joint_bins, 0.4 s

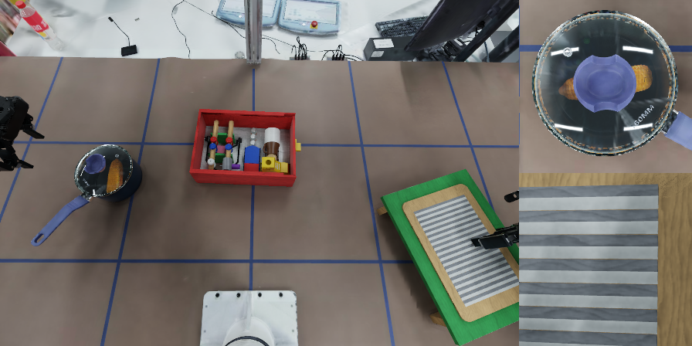R joints 51 -123 111 -43 127 33, 260 -652 106, -3 8 -100, 31 -95 -9, 87. L joints -66 -91 -119 -84 -131 56, 456 530 238, 0 0 -100, -100 0 0, 76. Camera 188 -20 788, 36 -1 -93, 0 -100 1

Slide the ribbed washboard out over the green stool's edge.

116 126 134 131 121 139 255 128 128 128 128 128 128 222
